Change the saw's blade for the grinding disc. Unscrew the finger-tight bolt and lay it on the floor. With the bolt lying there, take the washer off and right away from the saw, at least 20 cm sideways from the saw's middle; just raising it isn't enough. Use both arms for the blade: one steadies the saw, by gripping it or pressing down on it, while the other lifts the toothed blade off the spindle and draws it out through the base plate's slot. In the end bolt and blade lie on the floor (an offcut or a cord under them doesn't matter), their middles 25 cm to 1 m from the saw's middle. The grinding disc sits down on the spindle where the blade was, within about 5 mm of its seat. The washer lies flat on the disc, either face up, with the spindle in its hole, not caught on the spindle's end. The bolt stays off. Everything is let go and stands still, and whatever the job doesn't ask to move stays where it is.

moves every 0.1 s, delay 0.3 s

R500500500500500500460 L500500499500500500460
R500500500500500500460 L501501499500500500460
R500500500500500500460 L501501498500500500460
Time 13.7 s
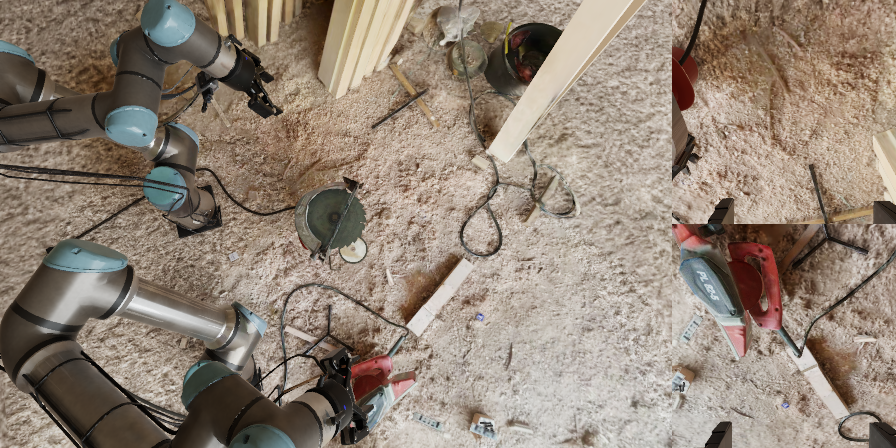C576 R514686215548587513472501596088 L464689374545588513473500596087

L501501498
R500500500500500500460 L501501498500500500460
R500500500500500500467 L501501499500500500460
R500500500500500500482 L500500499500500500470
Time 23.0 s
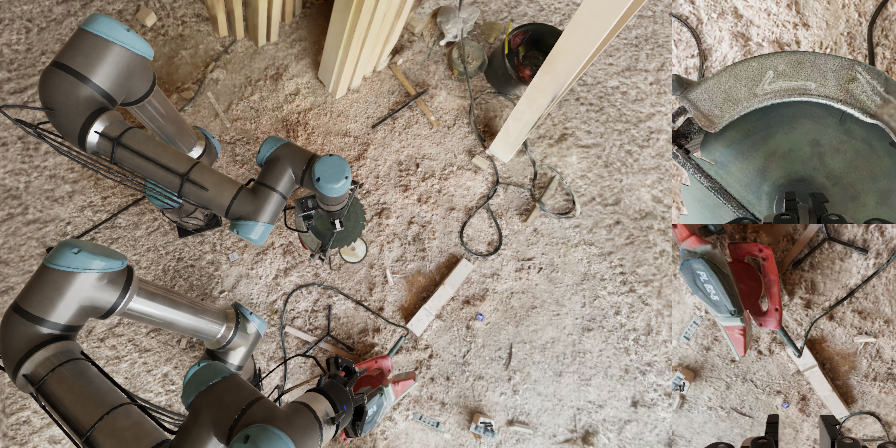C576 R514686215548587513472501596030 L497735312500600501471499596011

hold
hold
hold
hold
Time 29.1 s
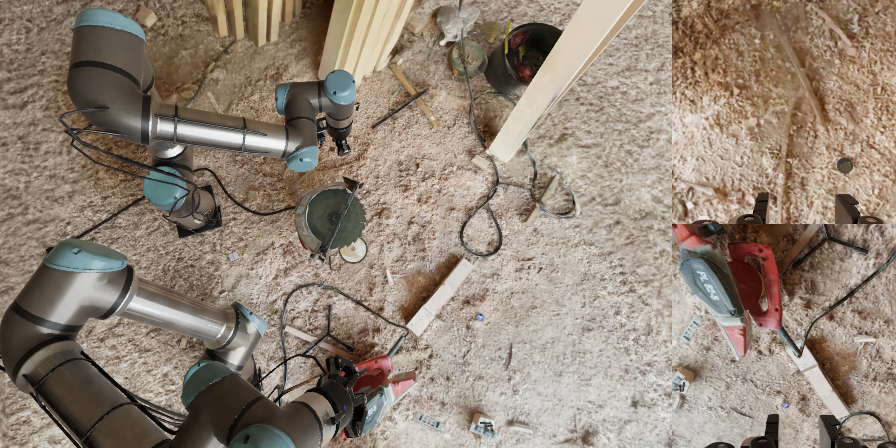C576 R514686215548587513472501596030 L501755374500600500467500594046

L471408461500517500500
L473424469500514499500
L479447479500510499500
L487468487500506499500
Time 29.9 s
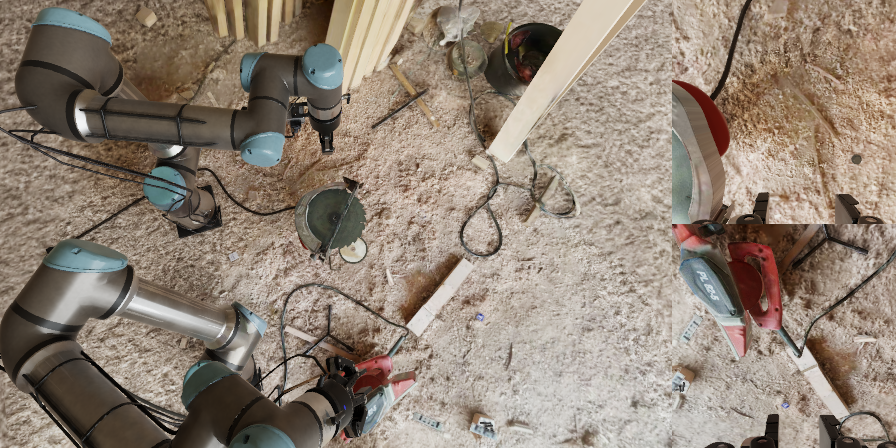C576 R514686215548587513472501596030 L492717357500600500491500600046

L500498499
L500499500
hold
L505508488500505500500
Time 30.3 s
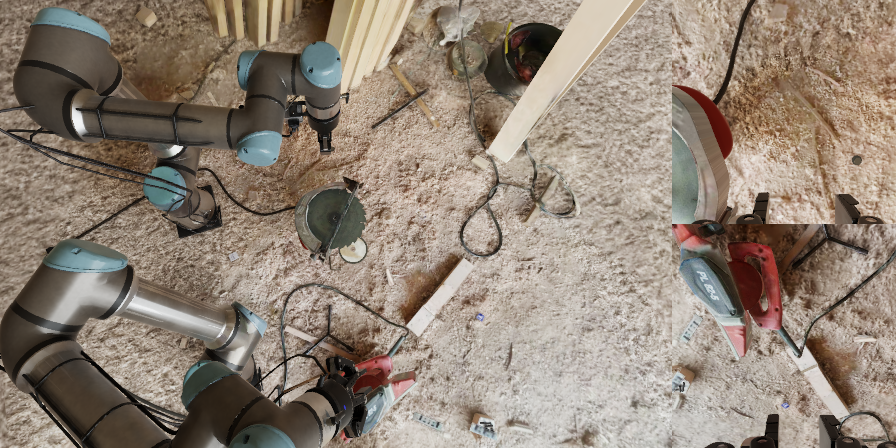C576 R514686215548587513472501596030 L492715357499600500492500600046

L515526456500515500500
L524550414500529500500
L525573376500540500500
L519564392500535500500
L510566386500536500500
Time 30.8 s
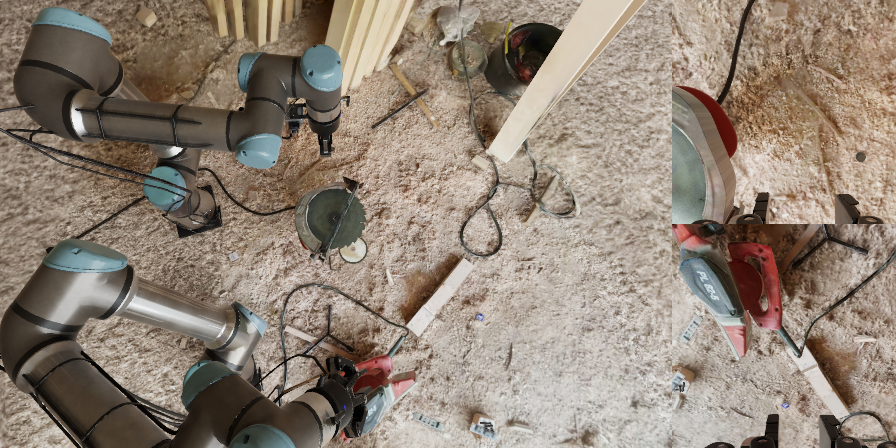C576 R514686215548587513472501596030 L493716353500600500497500600046

L502555406500530500500
L498541432500522500500
L497527456500514500500
L498516476500508500500
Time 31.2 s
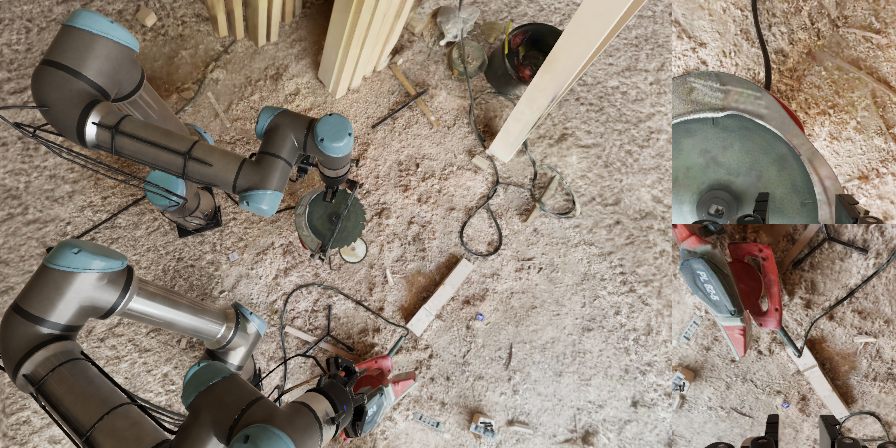C576 R514686215548587513472501596030 L499731327500600500527500596046

L499510489500504501500
L499506495
L499505498
L499503499
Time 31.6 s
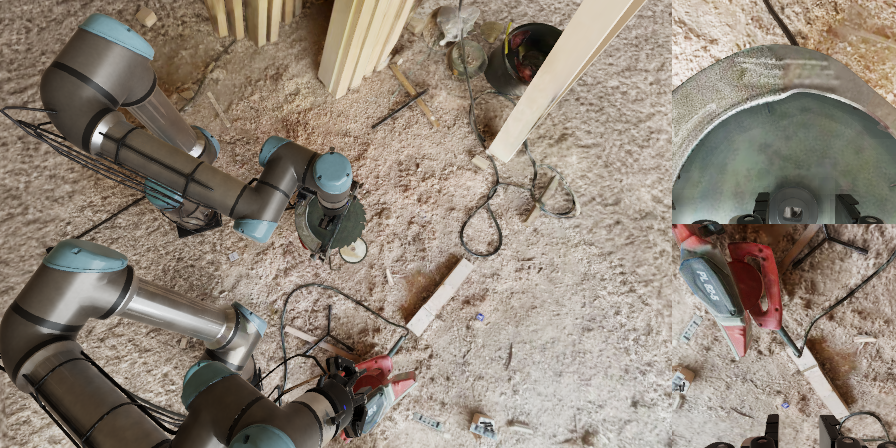C576 R514686215548587513472501596030 L498738313500600500540500591046

L500502500
hold
hold
hold
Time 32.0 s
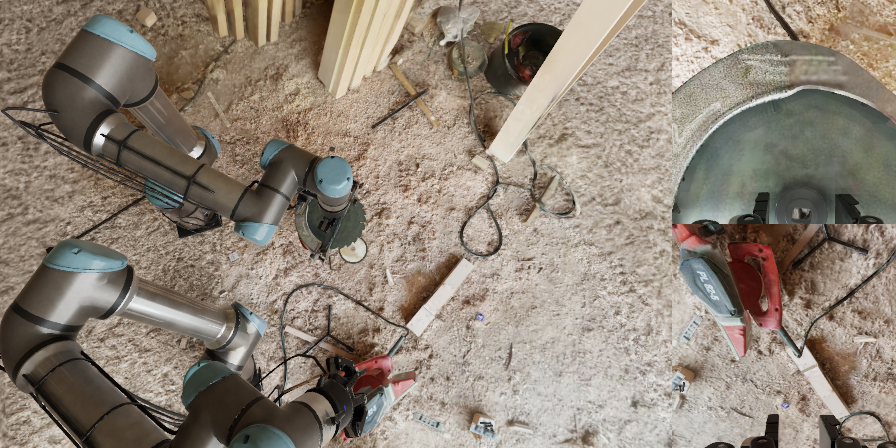C576 R514686215548587513472501596030 L498739312500600500542500591046

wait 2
L500500501
L500501500
L500502500
L500503500
L500504500
L499505500
L499504500
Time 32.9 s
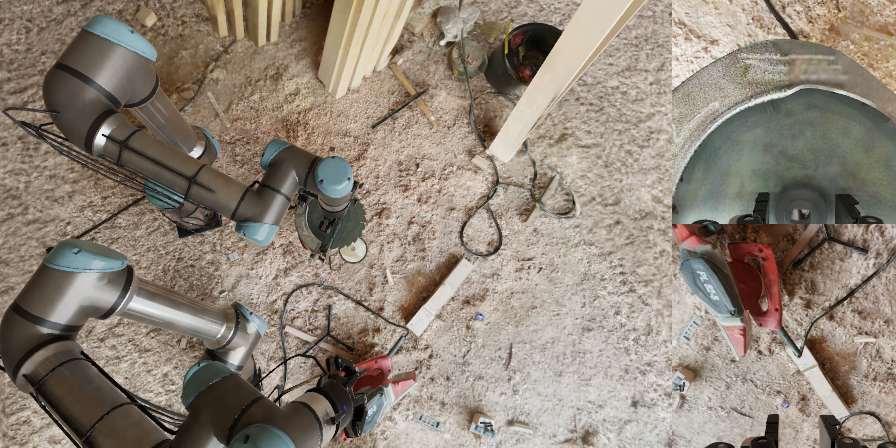C576 R514686215548587513472501596030 L498740312499600500542500591046

L499504500
L500503500
L500502500
hold
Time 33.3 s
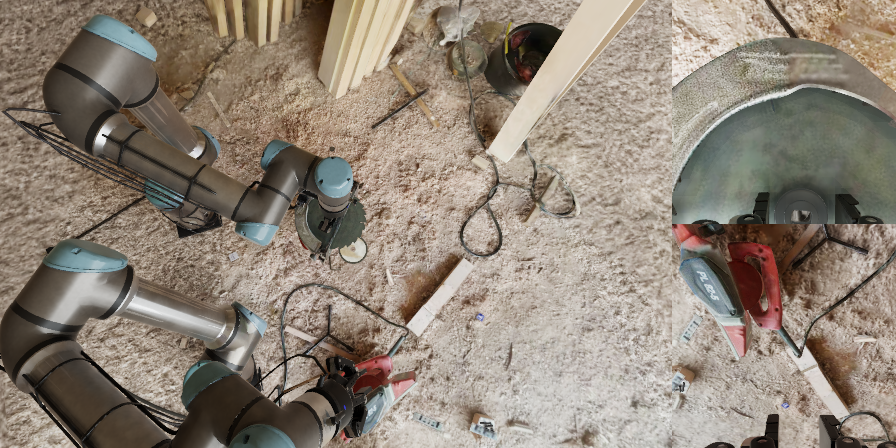C576 R514686215548587513472501596030 L498740312500600500542500591046

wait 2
L499501500500500500492
L499501500500501500492
L500501500500500500479
L500500500500500500479
L500500500500500500483
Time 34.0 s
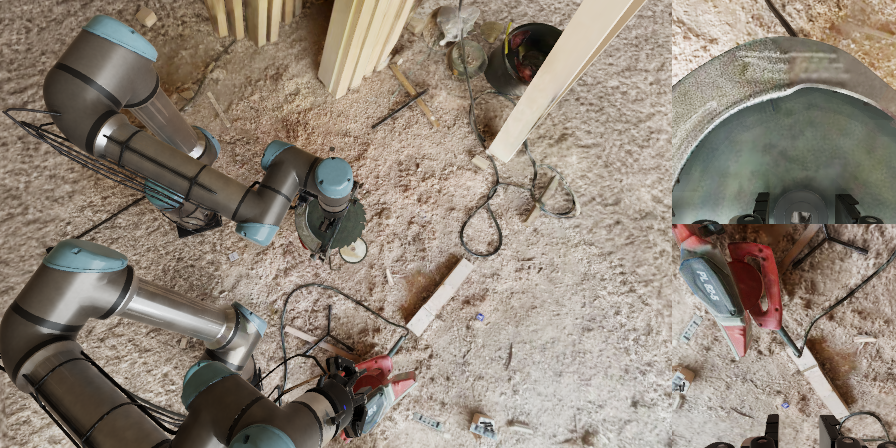C576 R514686215548587513472501596030 L498741313499600500542500591046

L500500499500500500487
L499498499500500500489
L499498499500500500489
L499498499500500500489
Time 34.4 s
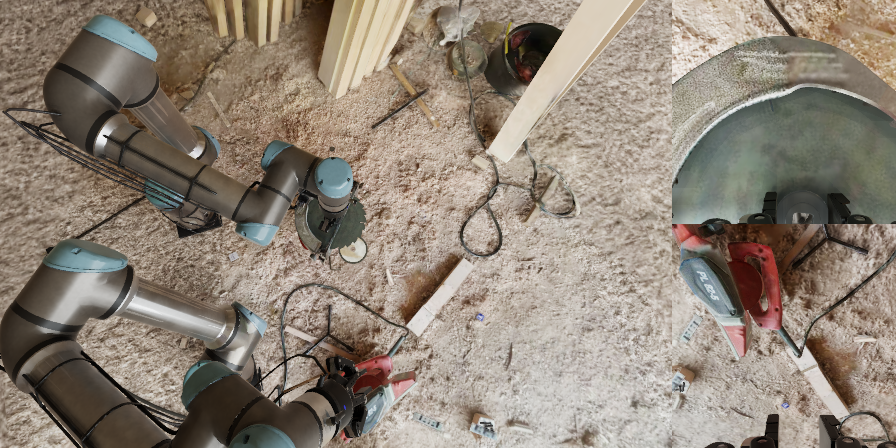C576 R514686215548587513472501596030 L498741313500600500542500591036

L499498499
L499498500
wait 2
L500494500
L501490500
L501491500
L501493500
L501496500
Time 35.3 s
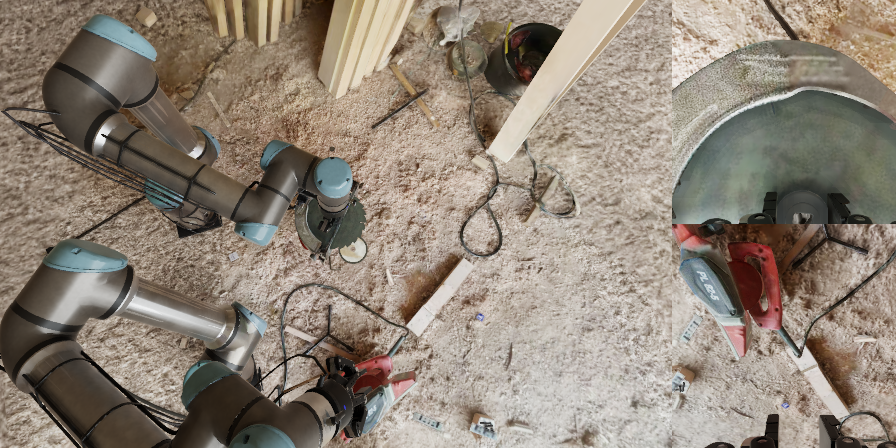C576 R514686215548587513472501596030 L498740313500600500542500591036

hold
hold
hold
hold
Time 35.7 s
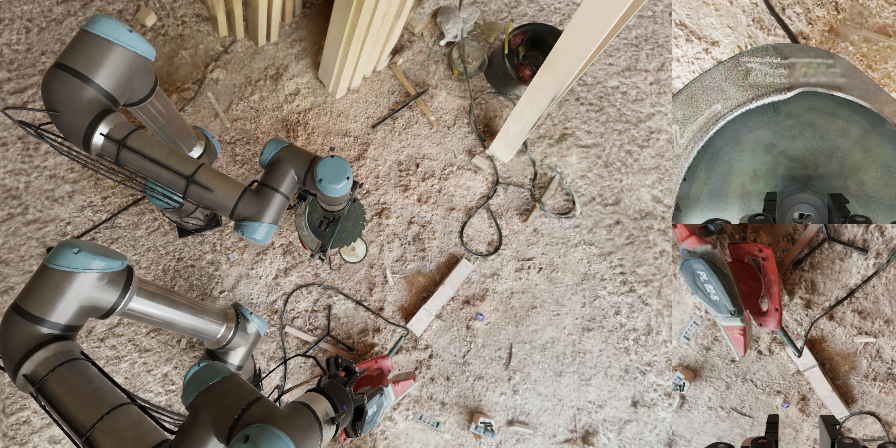C576 R514686215548587513472501596030 L498739313500600500542500591036

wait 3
L493490523500491500490
L472468571500471500490
L445448615500452500490
L446454605500456500490
L441458598500457501490
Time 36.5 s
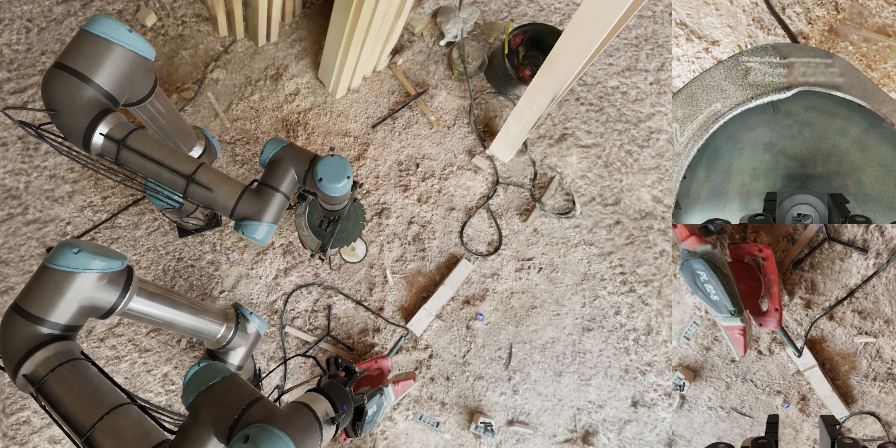C576 R514686215548587513472501596030 L498737314500600500540500592036

L456473565500470501490
L469484541500481501490
L481492522500489501490
L489497511500495501490
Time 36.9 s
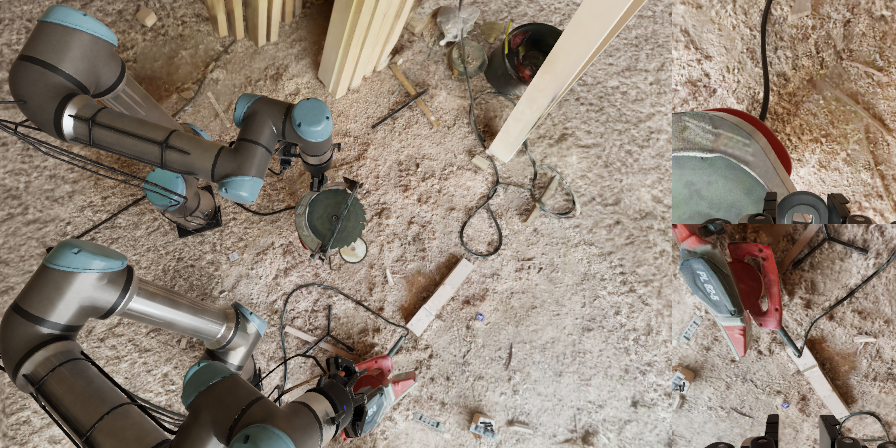C576 R514686215548587513472501596030 L487726338501600500506500600036

L494500505
L496501502
L497502501
L498502500
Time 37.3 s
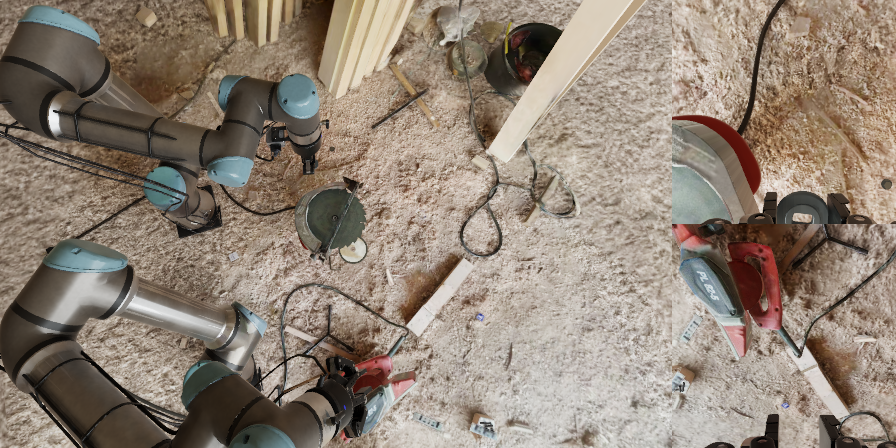C576 R514686215548587513472501596030 L482723346501600500493500600036

hold
hold
hold
L502505501500499500490
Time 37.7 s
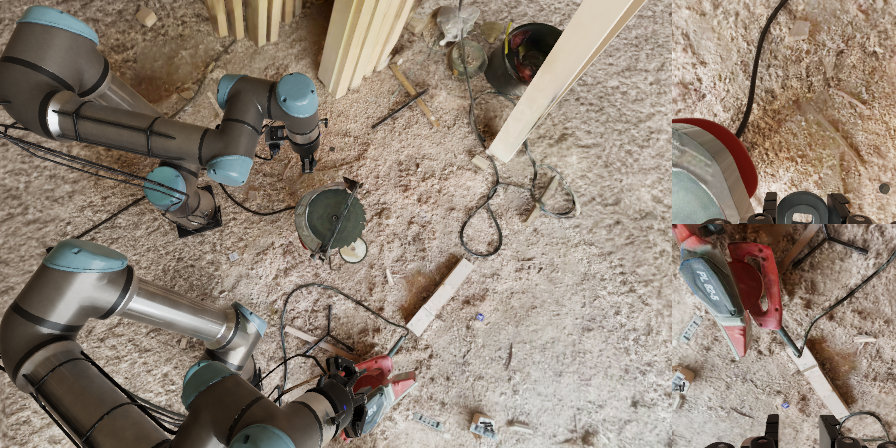C576 R514686215548587513472501596030 L481723346500600500493500600036

L506519506500495500490
L511541514500488500490
L514567524500481500490
L512591534500474500490
L506610543500468500490
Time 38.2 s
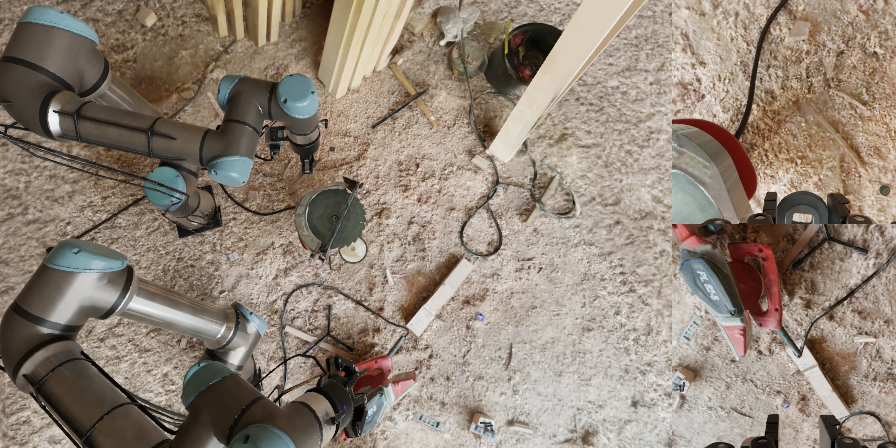C576 R514686215548587513472501596030 L481725346500600500491500600036

L495623550500464500490
L492598541500471500490
L481599543500470500490
L471597543501469500490
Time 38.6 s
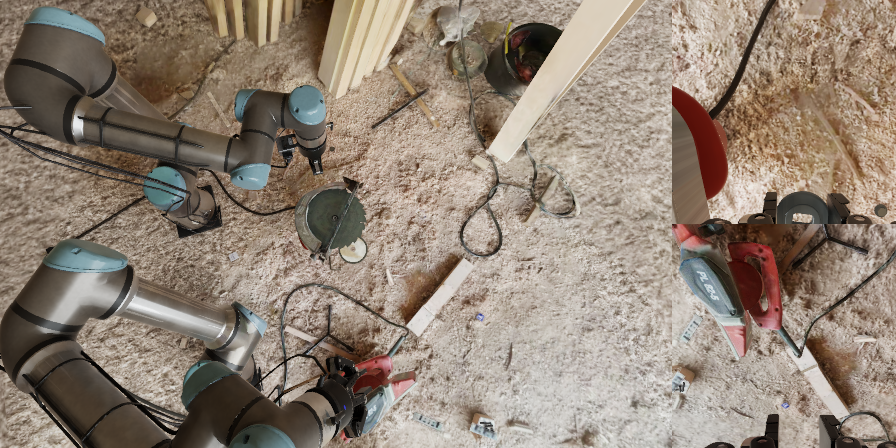C576 R514686215548587513472501596030 L484744354500600500472500596036

L462598544501468500490
L456592541501468500490
L456578535500472500490
L463558526500479500490
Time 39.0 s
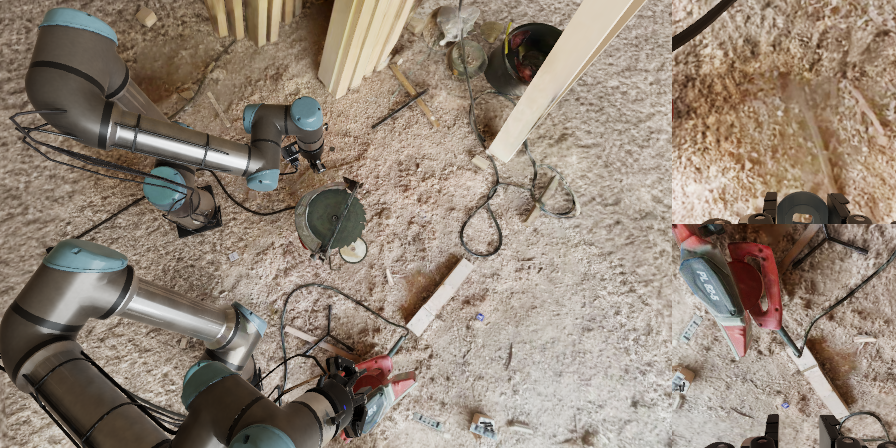C576 R514686215548587513472501596030 L480769364500600500449500586036

L474537517500486500490
L485521510500492500490
L492511505500496499490
L497505503
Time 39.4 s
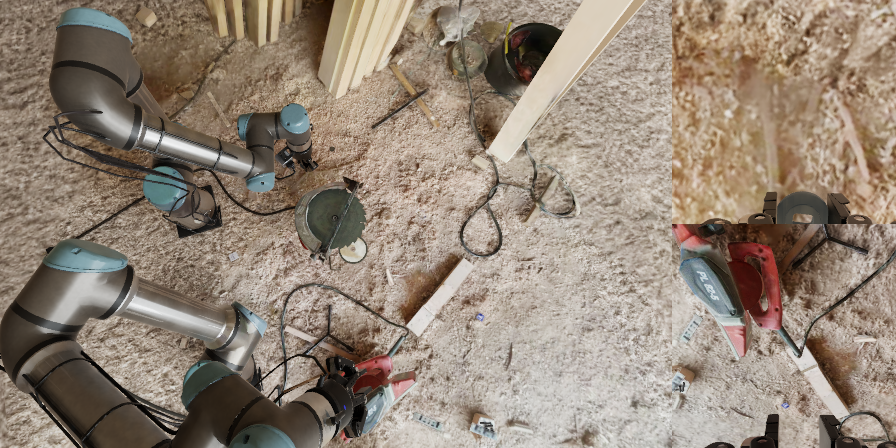C576 R514686215548587513472501596030 L470788373499600500430500571036

L499503502
hold
hold
L500501501500499500514
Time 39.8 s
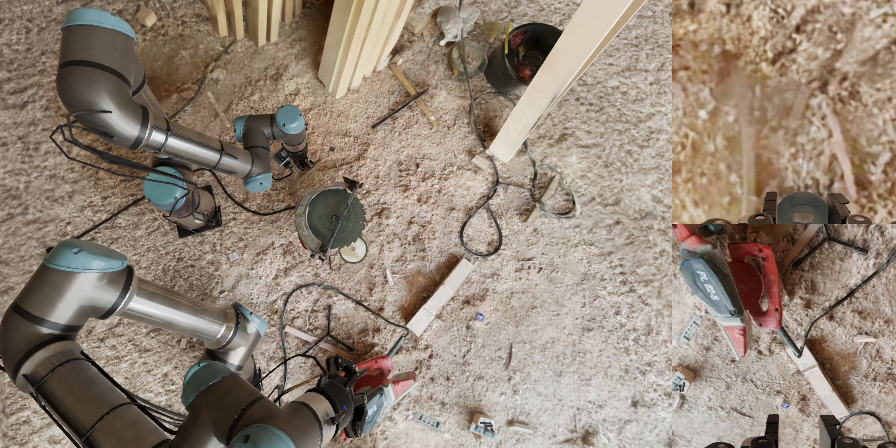C576 R514686215548587513472501596030 L467792374500600500427500568036

L500500501500499501510
L500500500500499501510
L500500500500500501510
L500500500500500500509
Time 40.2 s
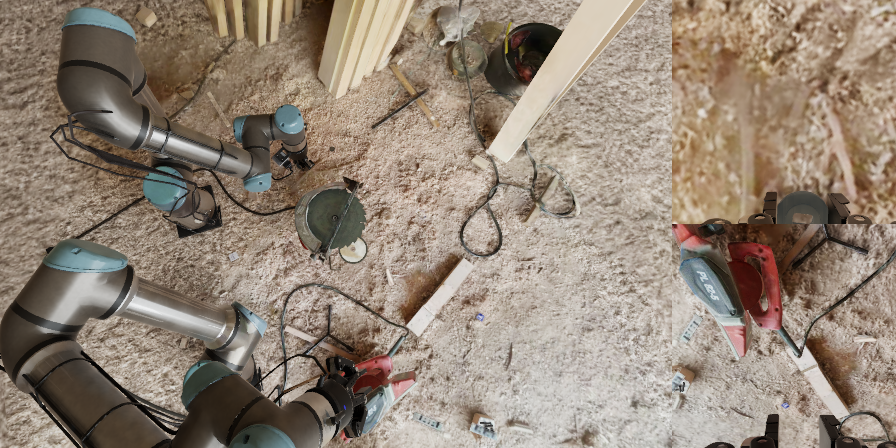C576 R514686215548587513472501596030 L467792374500600500426501568036

hold
hold
hold
hold
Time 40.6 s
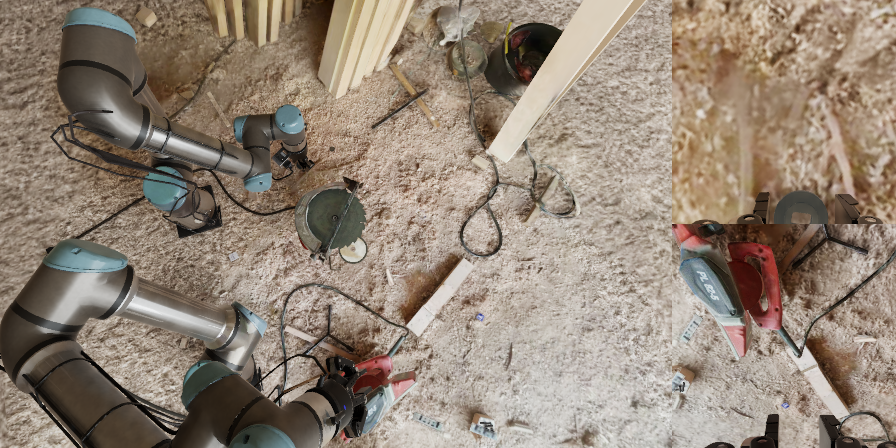C576 R514686215548587513472501596030 L467793374500600500426500567045

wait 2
L503497500
L513489498
L527475495500498501500
L544456491500497500500
L558435486500496500500
L567414480500495500500
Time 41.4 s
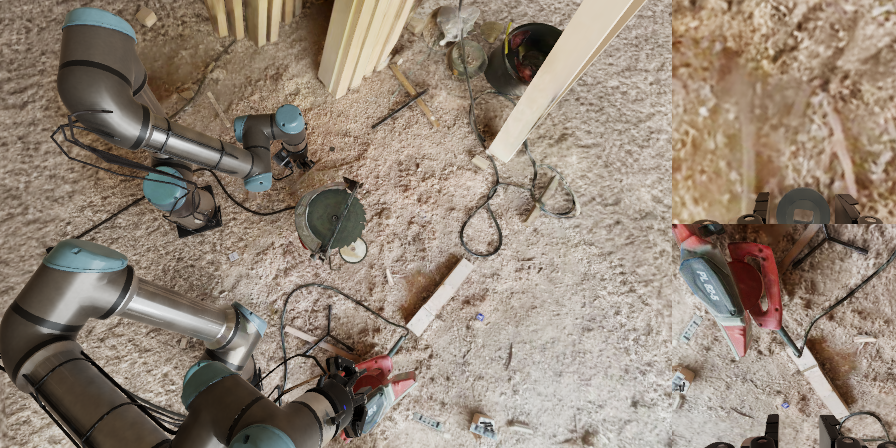C576 R514686215548587513472501596030 L468792374500600500426500567045

L571394475500494500500
L554412479500495500500
L550399475500495500500
L543387472500495500500
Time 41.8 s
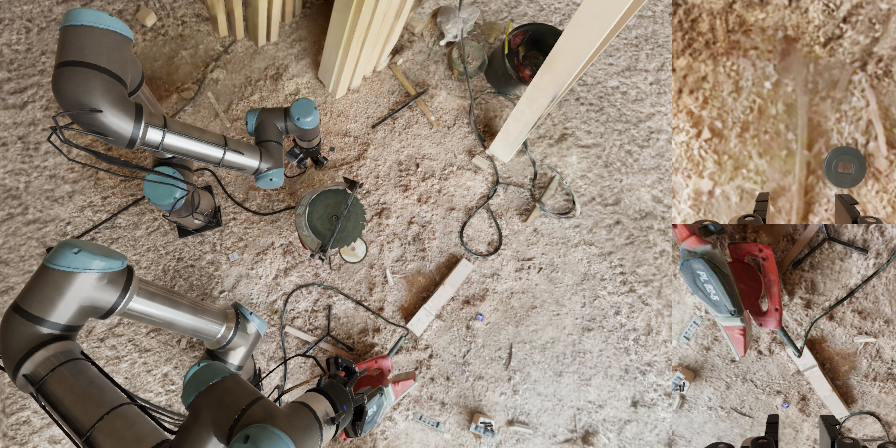C576 R514686215548587513472501596030 L481778372500600500424500565045

L531407477500496500500
L526393474500495500500
L517385472500495500500
L509374470500494500500
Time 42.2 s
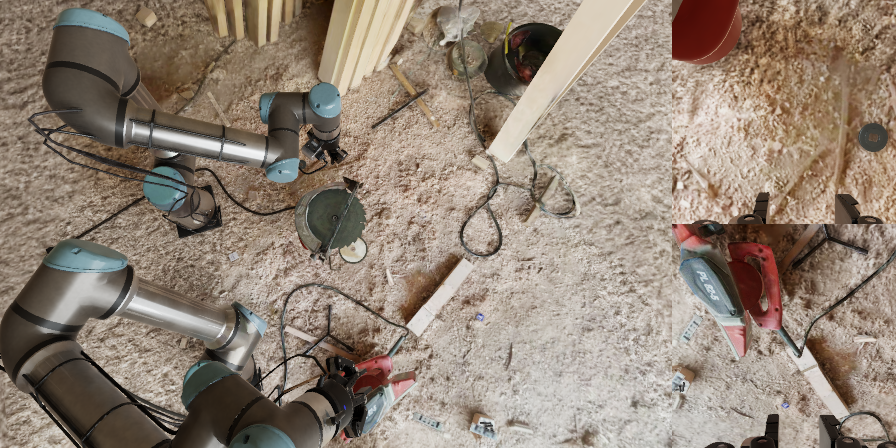C576 R514686215548587513472501596030 L494755366500600500422500562045

L504399476500496500500
L497401477500496500500
L491410480500496500500
L488419482500496500500
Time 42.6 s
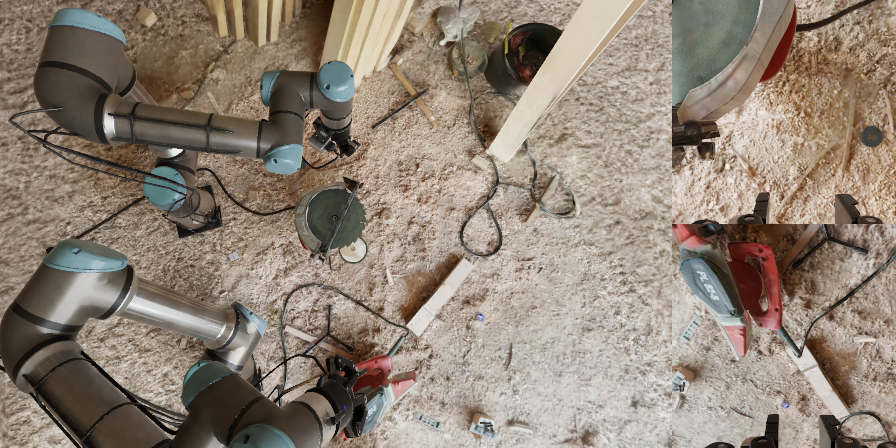C576 R514686215548587513472501596030 L500728359500600500419500559045

L488435486500497500500
L490455490
L493473494
L496485497
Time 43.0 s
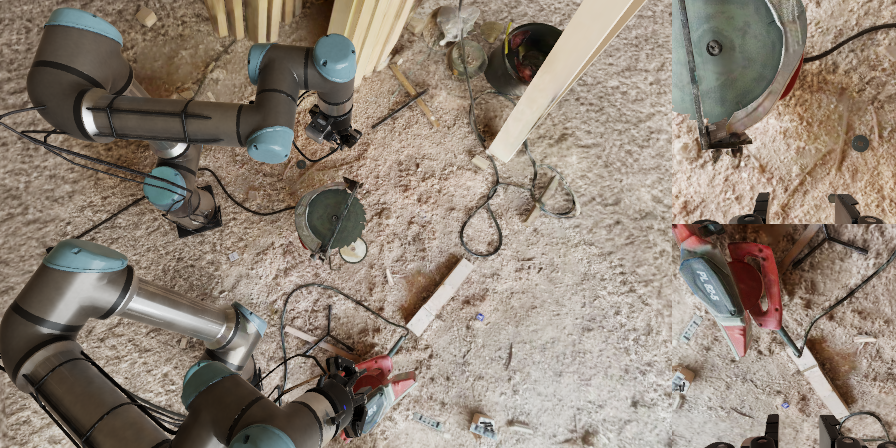C576 R514686215548587513472501596030 L499707354500600500417500556045

L498492498
L499496499
L499498500
hold
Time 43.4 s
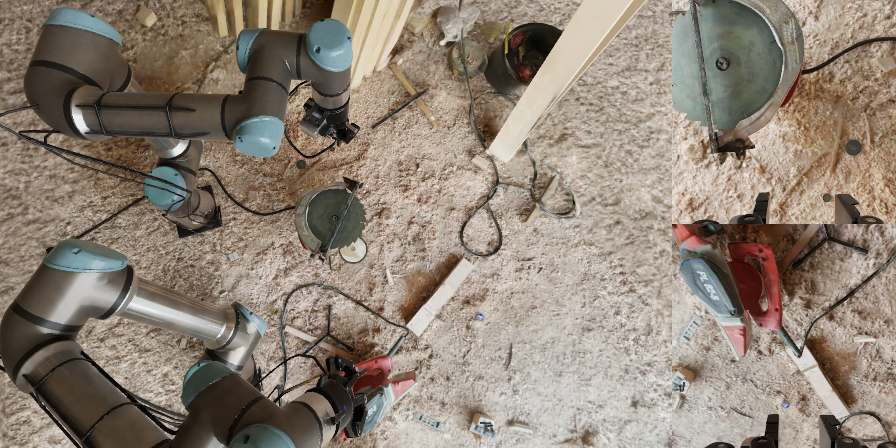C576 R514686215548587513472501596030 L497698353500600500417500555045

hold
L507512492500499500500
L522540471500495500500
L537577444500491500500
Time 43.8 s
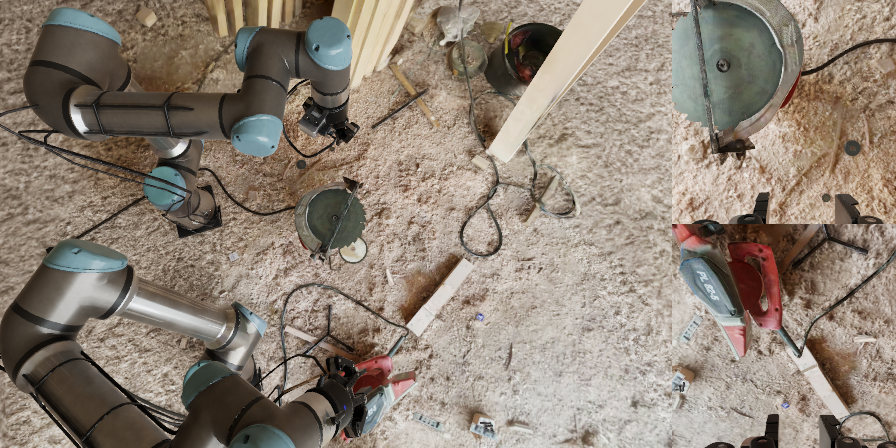C576 R514686215548587513472501596030 L496697352500600500417500555045

L545610419500488501500
L536596429500489501500
L529601425500489501500
L518584438500491500500
L511562455500493500500
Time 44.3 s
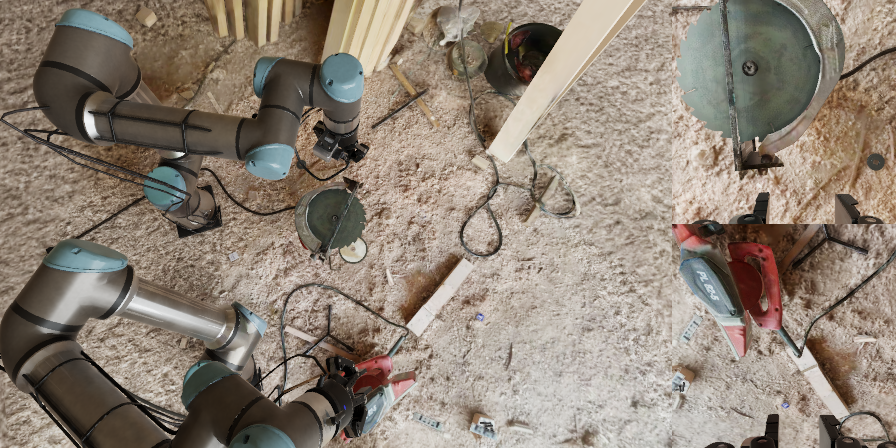C576 R514686215548587513472501596030 L504711342500600500413500550045

L505541471500496500500
L502524484
L501513493
L500508497
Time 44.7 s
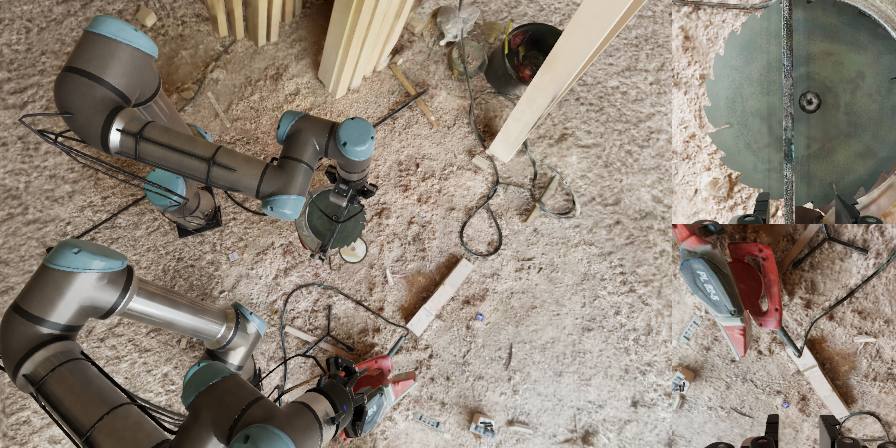C576 R514686215548587513472501596030 L509731326500600500410500543045

L500505499
L500504500
L500502500
hold
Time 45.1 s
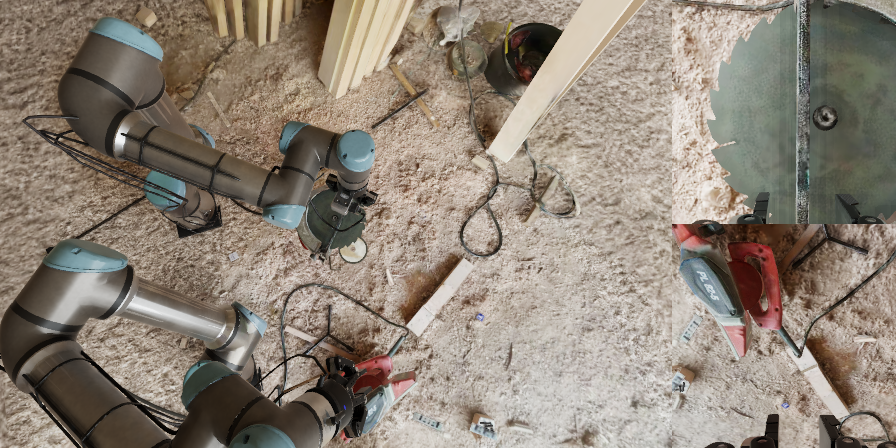C576 R514686215548587513472501596030 L510735324500600500409500542045

hold
hold
hold
L500499500500500500460
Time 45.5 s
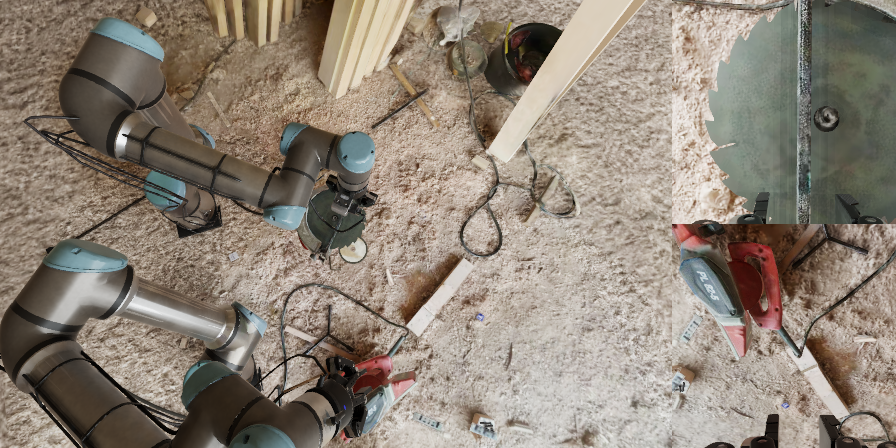C576 R514686215548587513472501596030 L510736324500600500409500542045

L500500500500500500460
L500500500500500500460
hold
L500500500500500500463
L500500500500500500478
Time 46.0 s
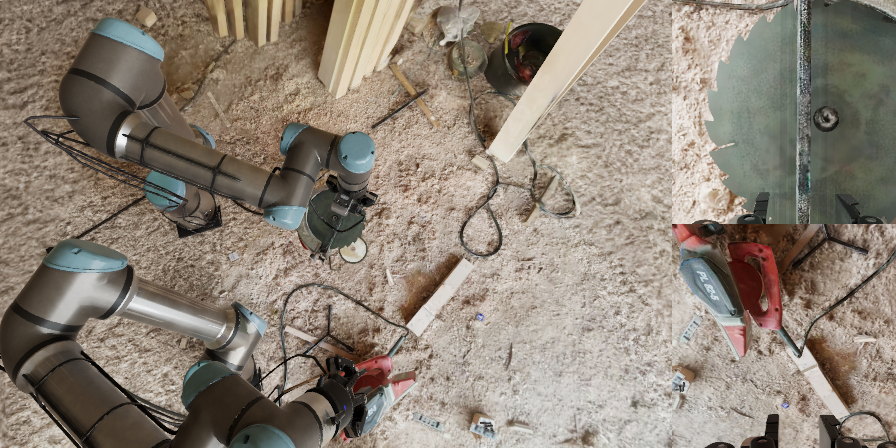C576 R514686215548587513472501596030 L510736324500600500409500542041

L500500500500500500492
L500500500500500500492
R501501501500499501500 L500500500500500500492
R503503504502497503500
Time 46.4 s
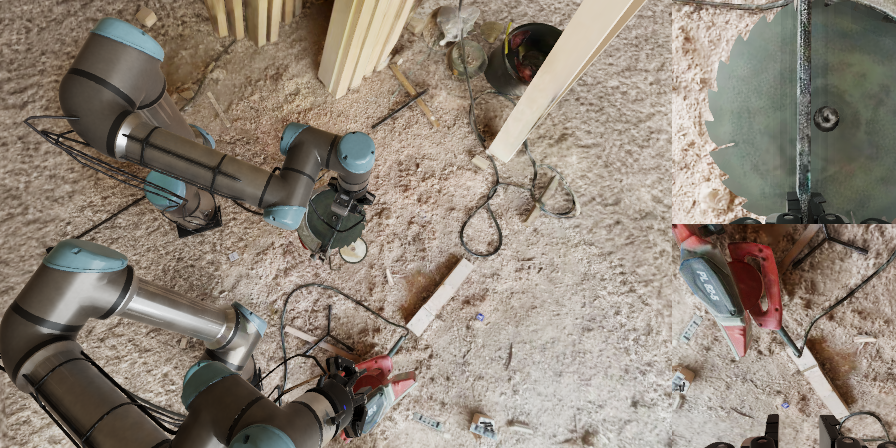C576 R514686215548587513472501596030 L510736324500600500409500542008

R507507510503493507500
R511510517506488511500
R516515525508483516500
R519520533511478520500
R522525541514474524500
R524529549516470528500
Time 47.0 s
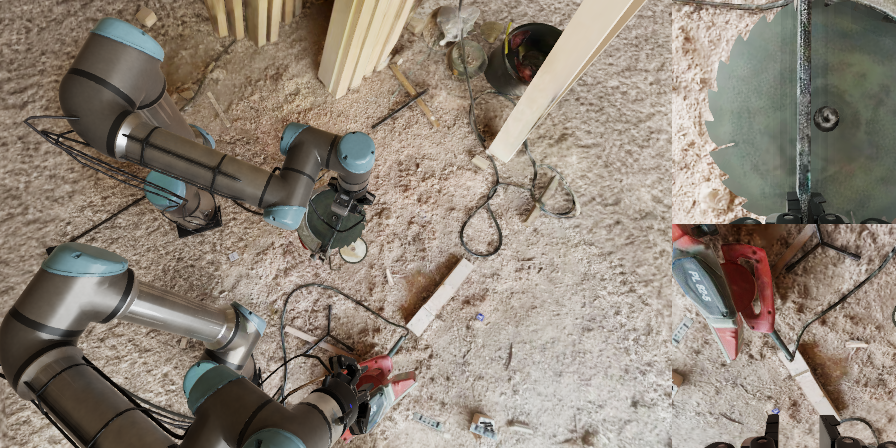C576 R515688217543589517467497594030 L510736324500600500409500542008

R524533556518467531500
R524537563520465534500
R523540570522464536500
R521543576524464538500
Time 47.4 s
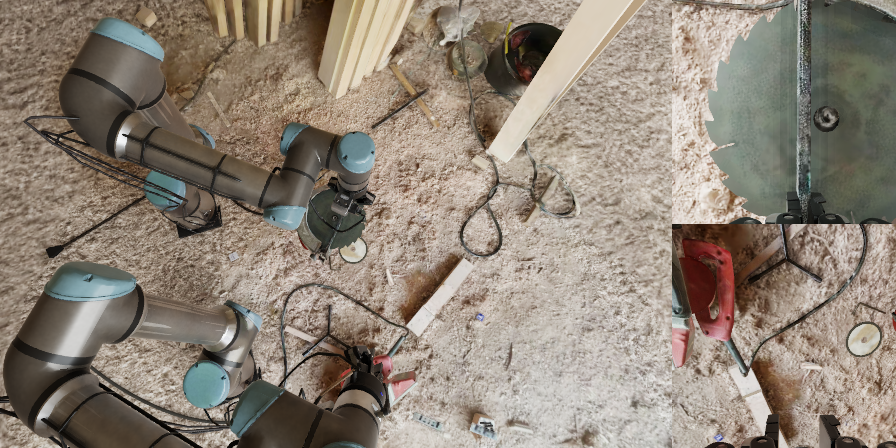C576 R520693226520592533451480585030 L510736324500600500409500542008

R518546581525465540500
R515548585525466541500
R511551587525468541500
R507552589524471541500
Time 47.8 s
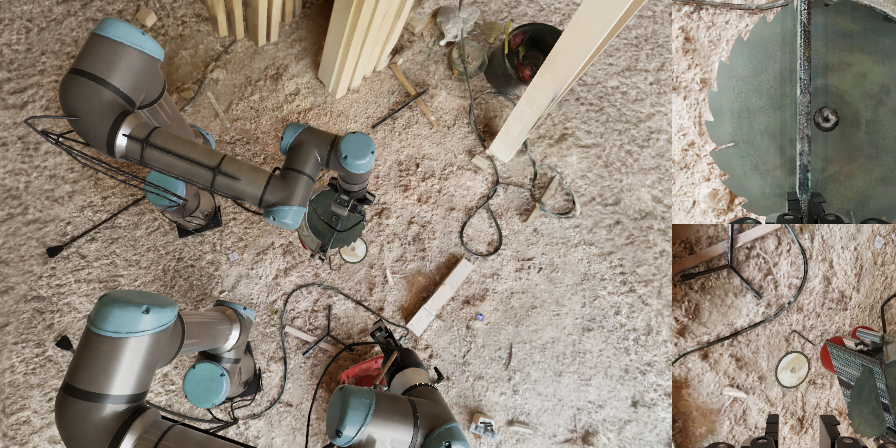C576 R526703241481585549439450562030 L510736324500600500409500542008

R504554589523474540500
R500555587521477540500
R497555584519481538500
R494554579516484536500
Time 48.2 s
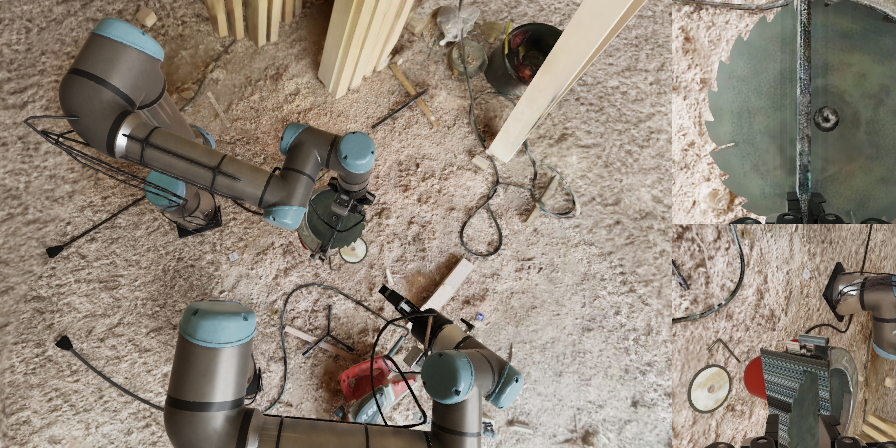C576 R529715262441560554448421532030 L510736324500600500409500542008

R492552573513487533500
R490548565511489529500
R490543555509491525500
R490536545506493520500
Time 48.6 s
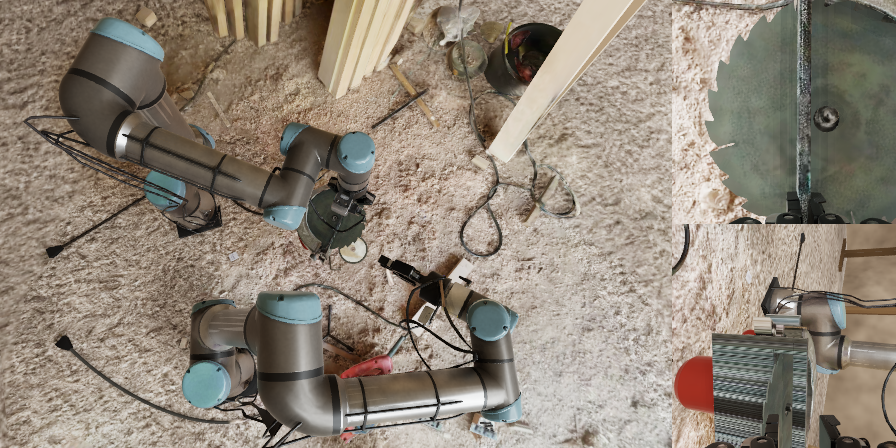C576 R529727282417529549473404511030 L510736324500600500409500542008

R492527532504496514500
R495517521502497509500
R497510512501499505500
R499505506501499503500
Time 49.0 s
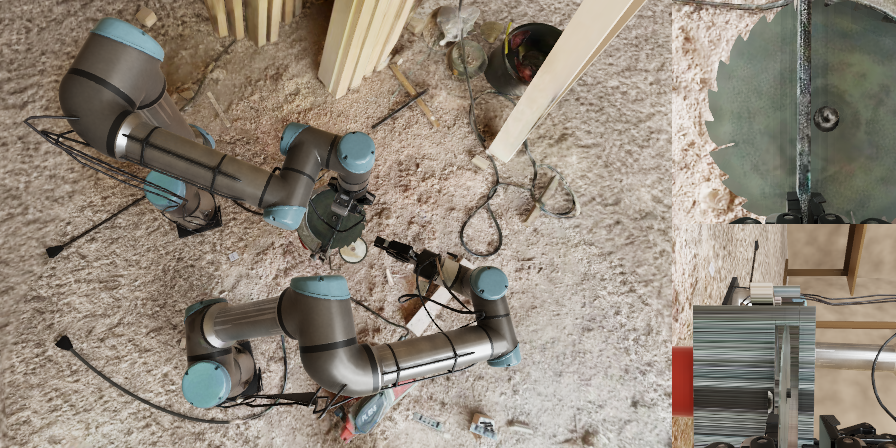C576 R526738296410506543494400502030 L510736324500600500409500542008

R499503503
R500502502
hold
hold
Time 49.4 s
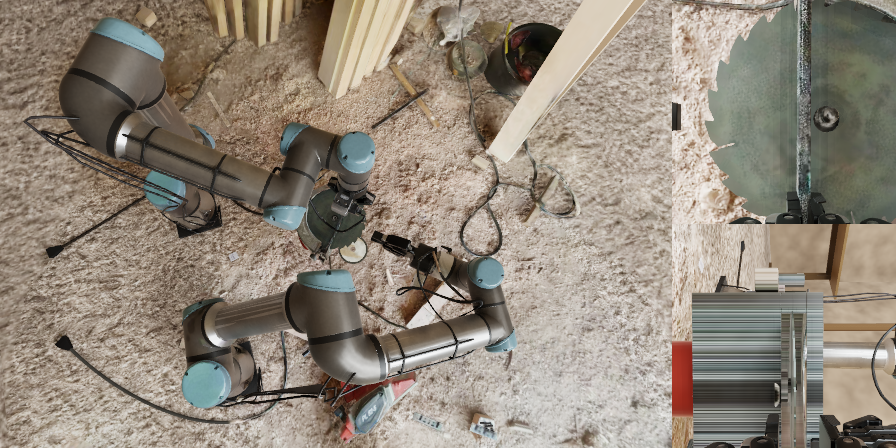C576 R525741299409500542500400500030 L510736324500600500409500542008

hold
hold
hold
R490499505
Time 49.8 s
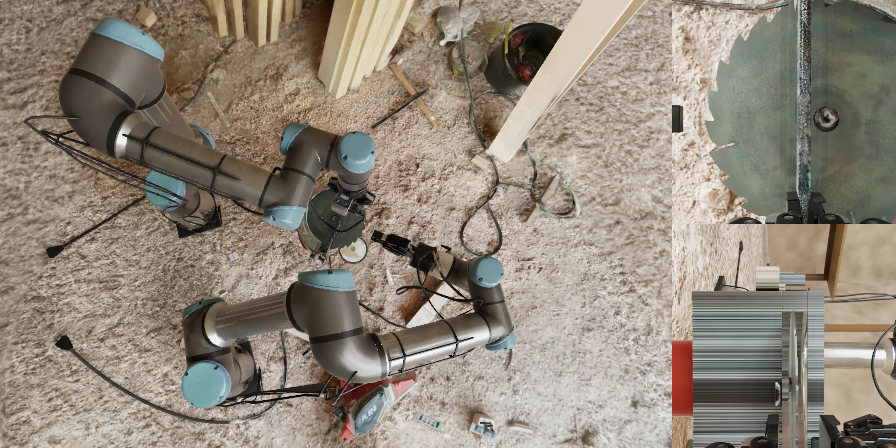C576 R525741300409500541500400500030 L510736324500600500409500542008

R467500517
R442500526
R435500528
R446500522
R463500514
R479499508
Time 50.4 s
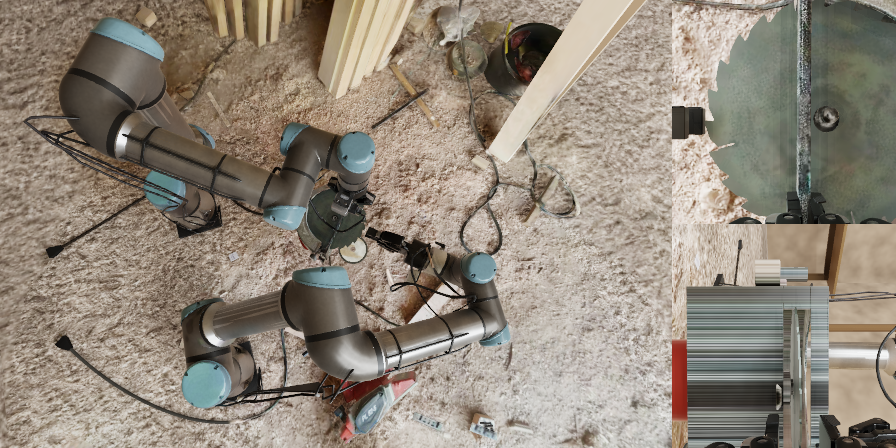C576 R519742303409499541501400500030 L510736324500600500409500542008

R489499504
R495499502
R498499500
hold
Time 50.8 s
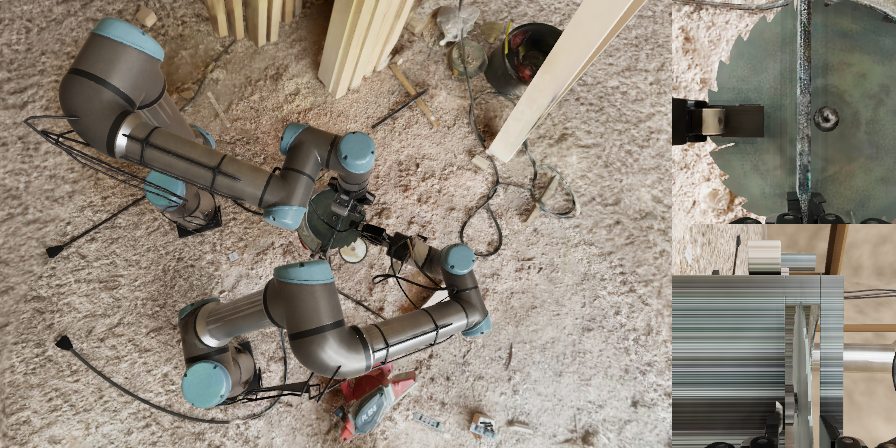C576 R509742307409499541501400500030 L510736324500600500409500542008

hold
hold
hold
hold
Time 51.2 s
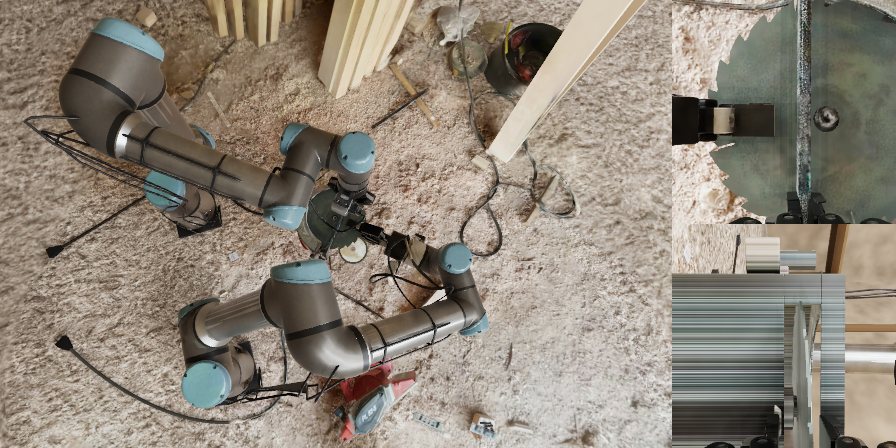C576 R508742308409500541500400500030 L510736324500600500409500542008

hold
hold
hold
hold
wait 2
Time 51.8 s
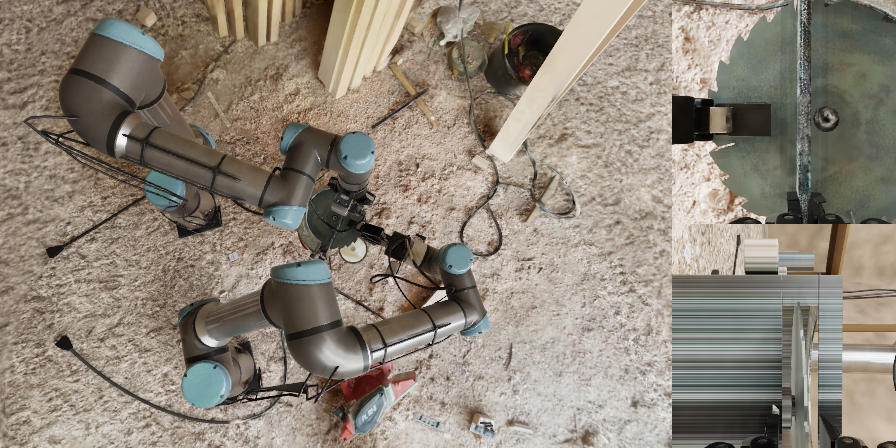C576 R508741307409500541500400500030 L510736324500600500409500542008

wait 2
R499499501500500500470
R499498501500500500470
R499498501500500500470
R499498501
R500498500500500500481
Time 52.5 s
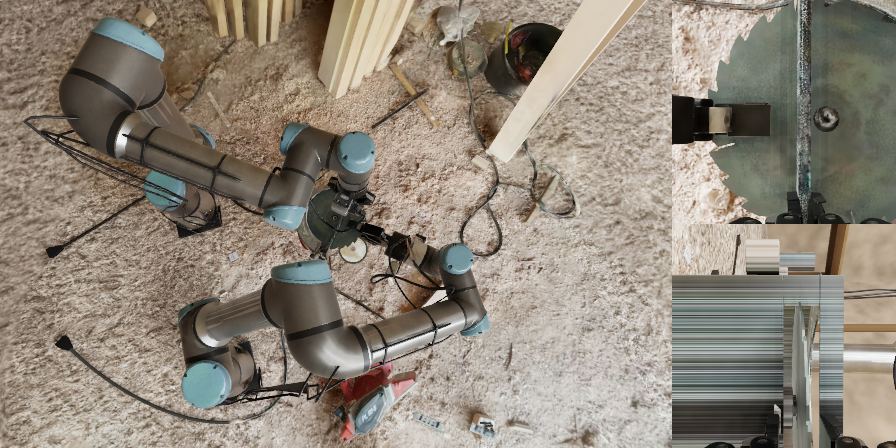C576 R508742307409500541500400500030 L510736324500600500409500542008

hold
hold
hold
R500494501
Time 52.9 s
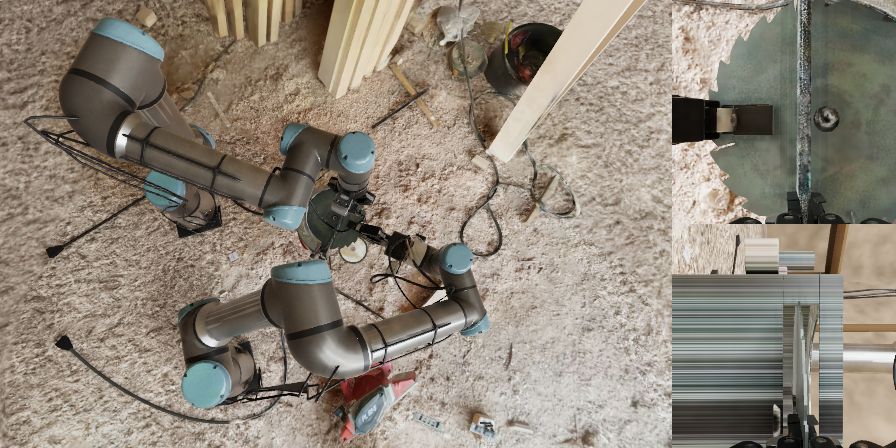C576 R508742308409500541501400500004 L510736324500600500409500542008

R501489501501500501497
R501489501
R501492501
R501495501
R500498501
